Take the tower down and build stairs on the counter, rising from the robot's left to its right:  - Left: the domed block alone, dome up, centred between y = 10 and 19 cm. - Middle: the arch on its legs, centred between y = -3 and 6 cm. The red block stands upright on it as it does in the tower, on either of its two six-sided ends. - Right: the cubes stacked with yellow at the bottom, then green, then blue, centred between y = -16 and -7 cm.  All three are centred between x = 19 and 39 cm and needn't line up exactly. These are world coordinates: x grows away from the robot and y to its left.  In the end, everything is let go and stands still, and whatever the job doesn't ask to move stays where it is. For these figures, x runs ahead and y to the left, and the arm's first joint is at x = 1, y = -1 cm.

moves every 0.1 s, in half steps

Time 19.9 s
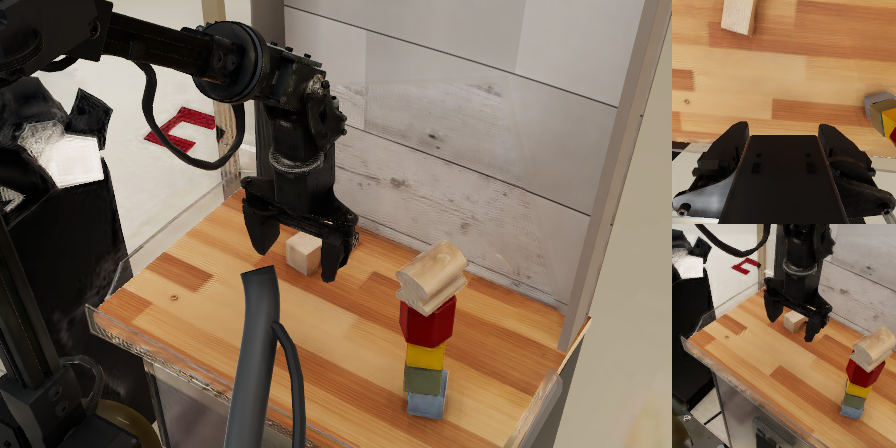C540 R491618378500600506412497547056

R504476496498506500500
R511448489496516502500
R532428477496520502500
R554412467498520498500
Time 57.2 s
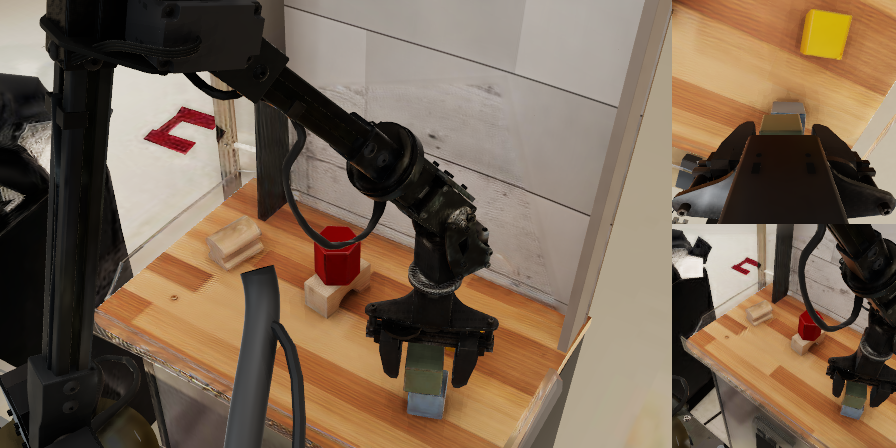C540 R516635363501600500401501517040

R498508498500500502473
R498506500500500502485
R498506500498500502491
R498478498498502502491
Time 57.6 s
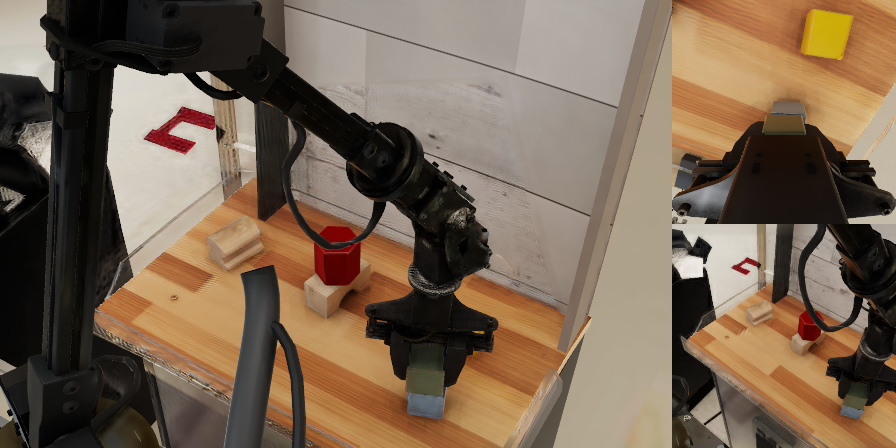C540 R516635363500600500401500516029

R498452498500500502491
R500462500
R504482502
R502494502
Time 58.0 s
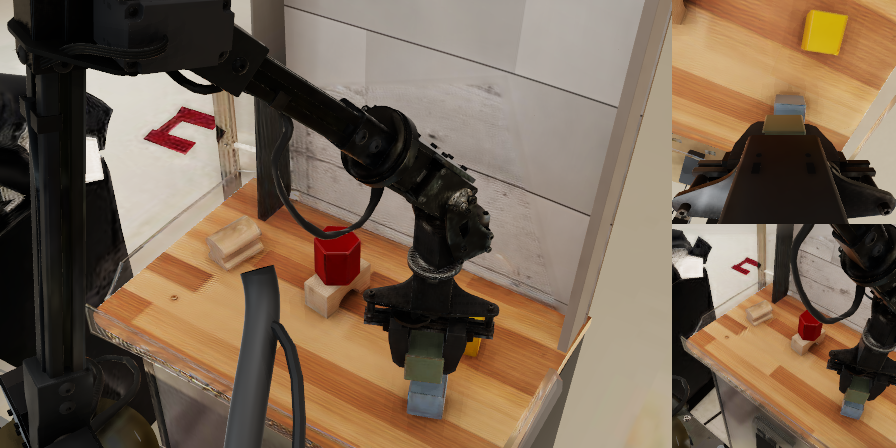C540 R516631362500600500401500516029

hold
hold
hold
hold
hold
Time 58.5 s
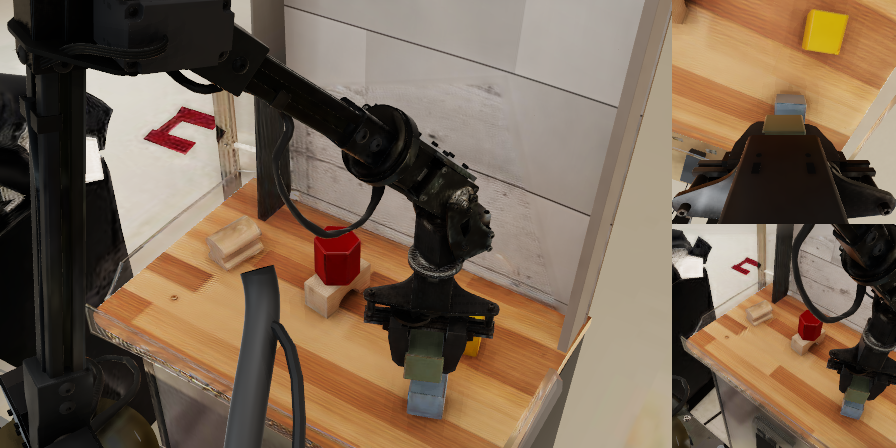C540 R516631362499600500401499516029

hold
R510498519500506500490
R522498538500510500490
R531500555500510498490
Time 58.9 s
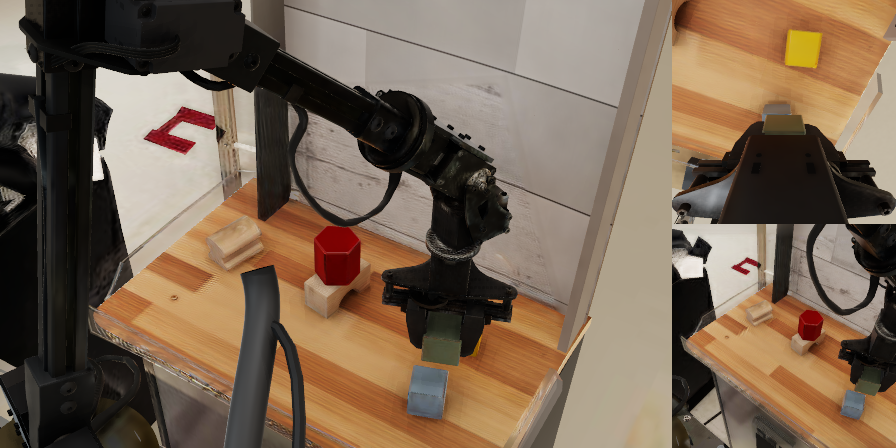C540 R520629366501600501402501522029

R528508557498508502490
R523508557
R518514546498504502490
R513516535498506502490
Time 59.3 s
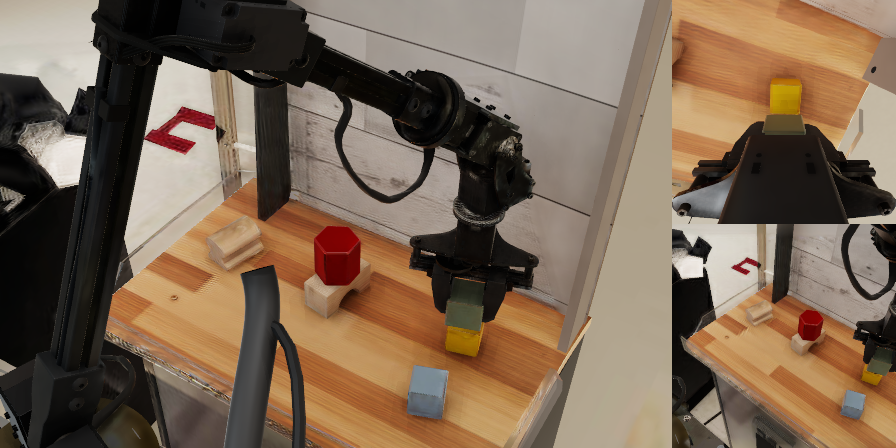C540 R526630376501600501403500526029

R509518527498506502490
R508514525
R501510514
R497514508
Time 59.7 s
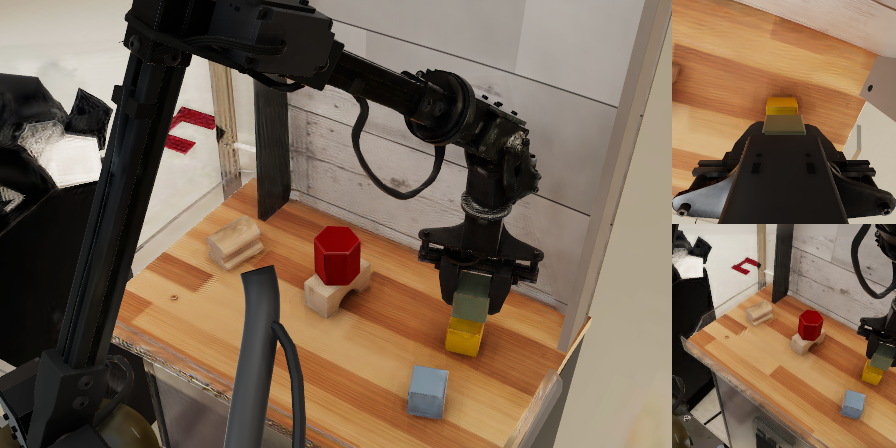C540 R528632379500600501404500528029

R497516506500504502490
R495520506
R498520504
R498520504500502500490
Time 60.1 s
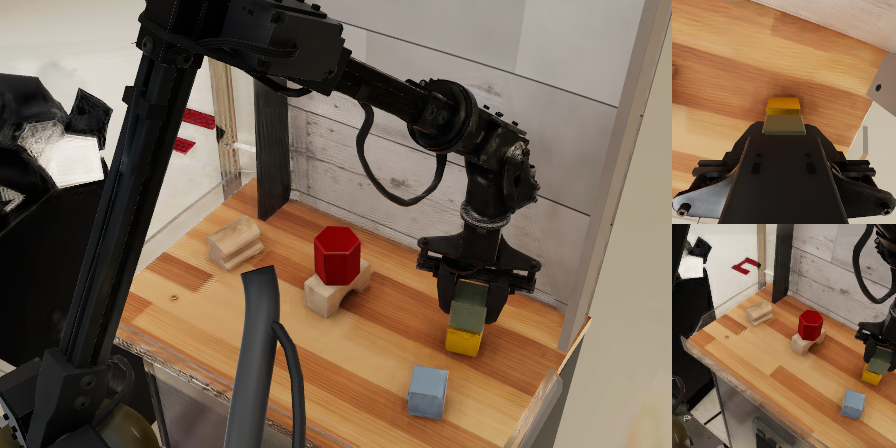C540 R527634379498600499404499529029

R498516504
R500510504
R498508504
R497506506
R498506504
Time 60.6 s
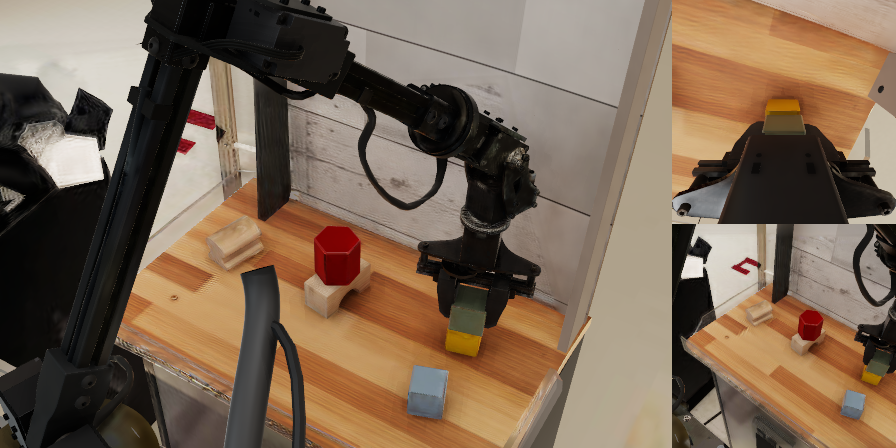C540 R527635379499600499405499530029

R498506504
R500504504
R498504502
R498504502
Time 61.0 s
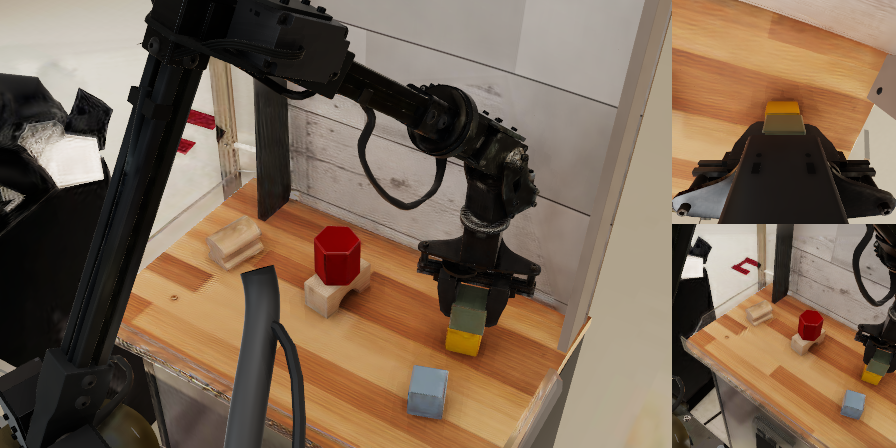C540 R527635379499600500405499530029

hold
hold
hold
R498500500498502500518
R500498500500502500518
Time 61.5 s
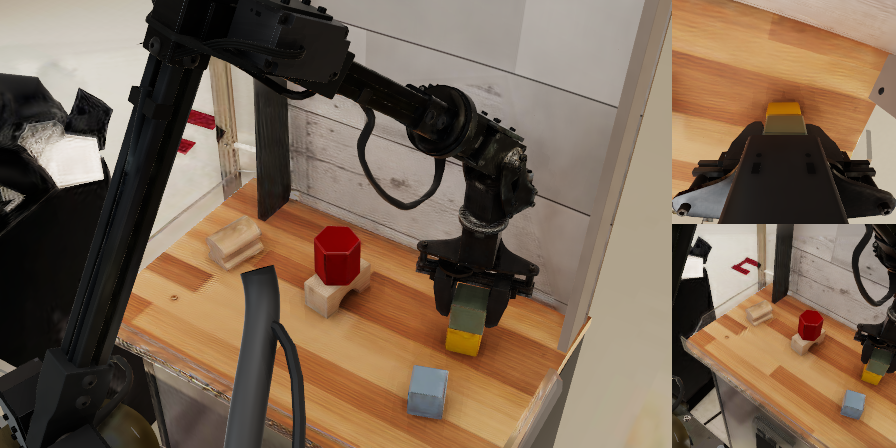C540 R527636380499600499405499531039

R500476500500500500522
R502448498500500498511
R495444485500498500505
R492440475
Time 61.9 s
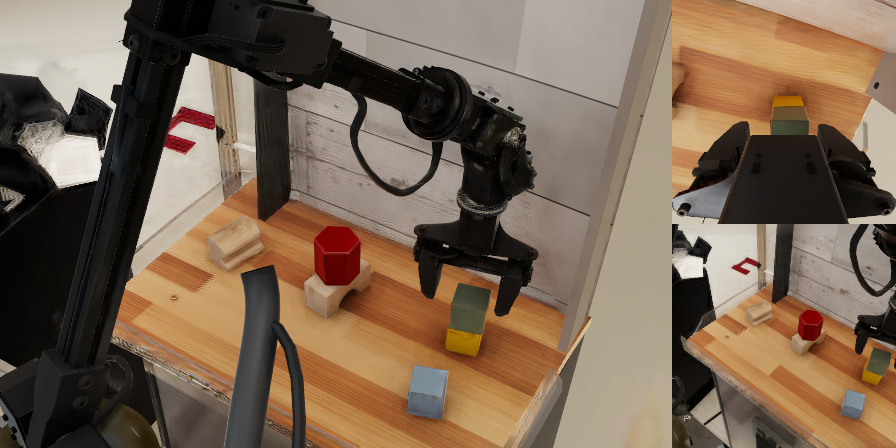C540 R526630380499600500405499531055

R480462454502498498500
R470484437500496498500
R470494439
R485504450502498498500
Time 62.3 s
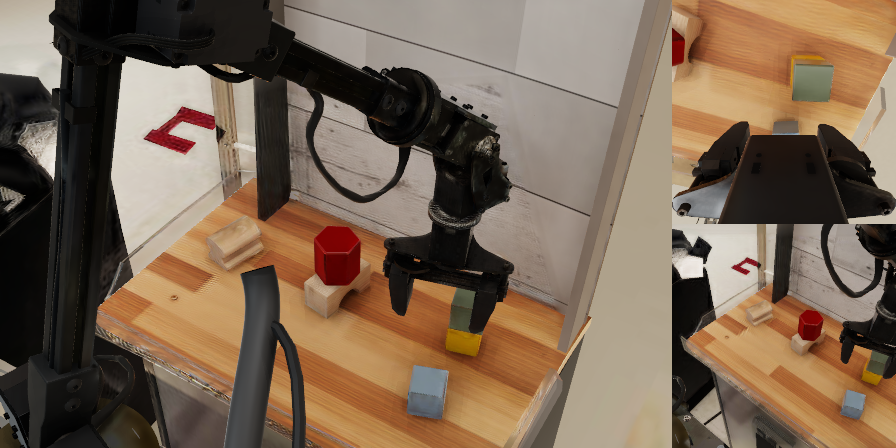C540 R519628371498600499404498527055

R490512463
R491514467
R493510473500498498500
R498502482
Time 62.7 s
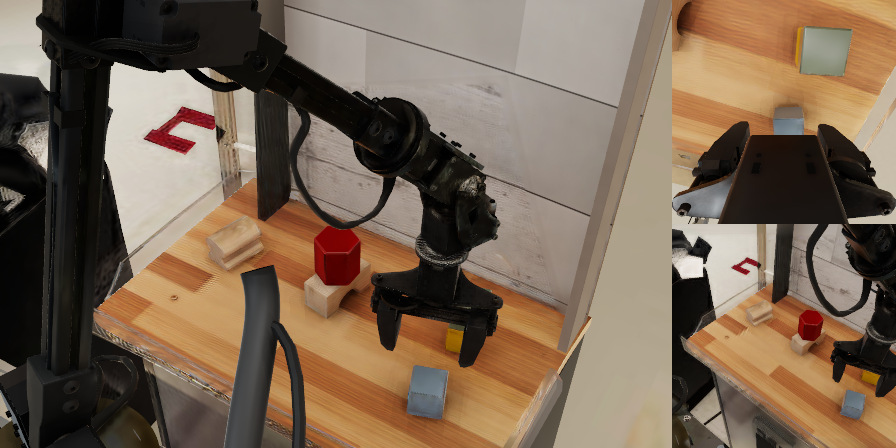C540 R517632365498600499403498525055

R499504488
R503508490
R503508490
R501510488500498498500
